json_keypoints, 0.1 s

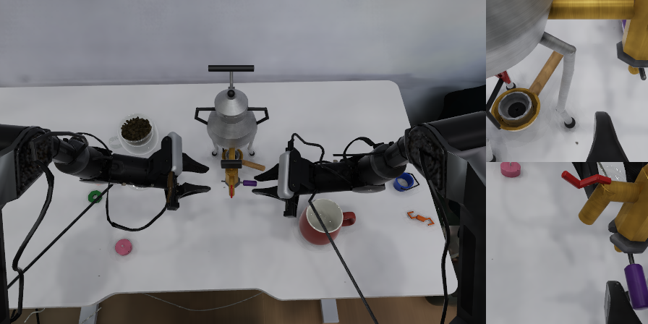R 344 -55 135, 17 84 -51, 98 -10 17, 22. L 364 66 128, 8 -87 -49, -100 -8 -3, 38. Camera -1 0 850, 49 -2 -87, -4 -100 1
{"right": {"points": [323.3, -156.2, 196.0, 323.4, -52.8, 131.6, 364.8, -57.0, 138.7]}, "left": {"points": [353.6, 170.3, 187.0, 334.8, 63.8, 127.5, 392.3, 68.4, 129.2]}}

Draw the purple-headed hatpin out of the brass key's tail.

{"right": {"points": [323.3, -156.3, 195.8, 323.0, -52.8, 131.3, 365.3, -57.2, 138.6]}, "left": {"points": [354.4, 163.8, 184.2, 328.9, 55.4, 130.7, 387.8, 57.6, 130.7]}}
